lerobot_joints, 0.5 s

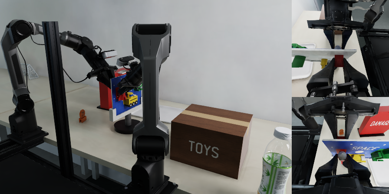R joints 28 93 -62 52 53 -90, 254 -7 201, 1 71 -70, 100 -1 0, 27. L joints -19 90 -60 -52 61 96, 251 46 218, 0 -72 -69, -100 1 -1, 23. Camera -507 -614 491, 79 52 -31, 55 -84 0
{"right_j1.pos": 27.9, "right_j2.pos": 93.5, "right_j3.pos": -62.2, "right_j4.pos": 51.5, "right_j5.pos": 53.1, "right_j6.pos": -90.0, "right_grip.pos": 27, "left_j1.pos": -18.9, "left_j2.pos": 89.8, "left_j3.pos": -60.3, "left_j4.pos": -52.3, "left_j5.pos": 61.1, "left_j6.pos": 95.6, "left_grip.pos": 24}

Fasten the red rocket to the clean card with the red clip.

{"right_j1.pos": 27.9, "right_j2.pos": 93.4, "right_j3.pos": -62.2, "right_j4.pos": 51.3, "right_j5.pos": 53.2, "right_j6.pos": -89.6, "right_grip.pos": 0, "left_j1.pos": -19.6, "left_j2.pos": 90.4, "left_j3.pos": -61.1, "left_j4.pos": -52.4, "left_j5.pos": 60.6, "left_j6.pos": 94.7, "left_grip.pos": 0}
